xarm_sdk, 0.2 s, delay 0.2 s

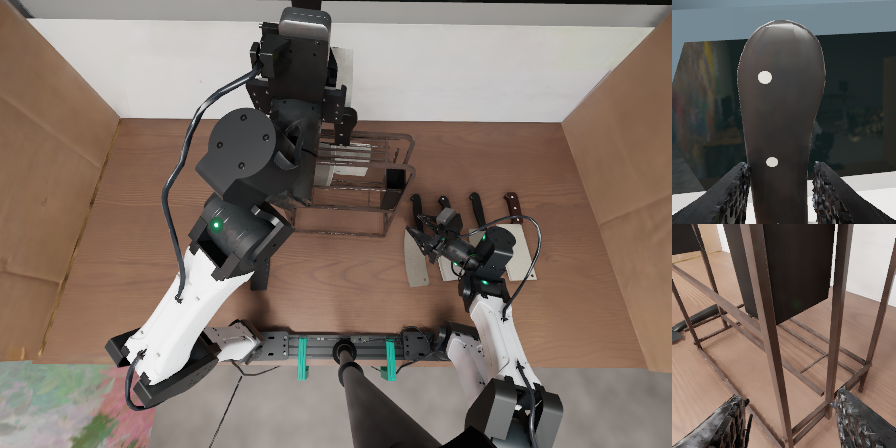R 279 -169 200, 66 72 -22, 73 -68 -1, 39. L 325 69 656, 95 -11 28, -9 -99 -8, 33. Camera -8 39 895, 38 -1 -93, 0 -100 1
right.set_servo_cartesian([279.2, -169.0, 199.7, -177.2, -77.5, 44.2])
right.set_gripper_position(360)
left.set_servo_cartesian([325.3, 68.8, 655.8, -15.3, -73.3, -170.4])
left.set_gripper_position(308)

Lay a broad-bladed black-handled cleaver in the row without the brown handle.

right.set_servo_cartesian([278.6, -176.2, 275.7, -185.6, -83.0, 54.8])
right.set_gripper_position(371)
left.set_servo_cartesian([325.8, 68.8, 654.3, -15.9, -73.3, -169.8])
left.set_gripper_position(0)
